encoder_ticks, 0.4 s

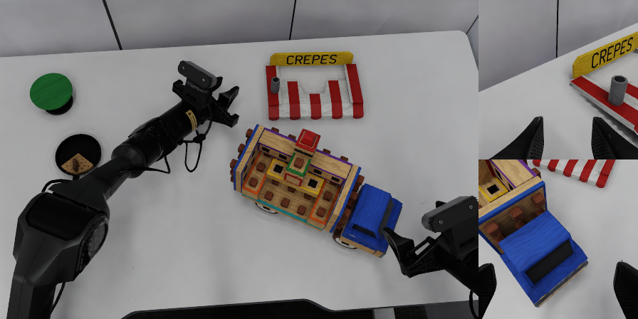R joints -34 47 -29 48 55 -78, 226 -293 207, 69 28 -67, 38 -93 0, 86. L joints -26 139 -97 44 -19 -38, 562 -19 76, 70 -59 -40, -63 -77 5, 34. Camera 24 -13 940, 40 -2 -92, -6 -100 0
1660,2588,1723,2596,2672,1158,86,1754,3631,941,2547,1830,1618,34

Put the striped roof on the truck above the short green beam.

1660,2588,1723,2596,2672,1158,87,1723,3683,880,2584,1788,1576,34
